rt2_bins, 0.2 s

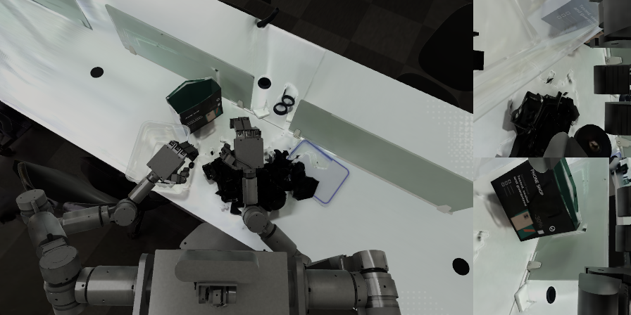R 498 -17 369, 58 44 -68, -80 46 -38, 55, tips -60 -59 141, -73 -122 139, -49 -141 138, -6 -90 63. L 437 156 245, 7 -36 -93, 95 -25 17, 23, tips -56 91 120, -60 124 119, -31 134 120, -11 105 32. Camera 46 -25 1348, 35 -1 -94, 2 -100 1

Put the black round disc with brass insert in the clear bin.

0 128 128 128 128 128 128 139 128 128 128 128 128 128 128 128 128 128 128 128 134 136 129 128 129 133 211 128 128 128 128 128 128 128 128 128 128 128 128
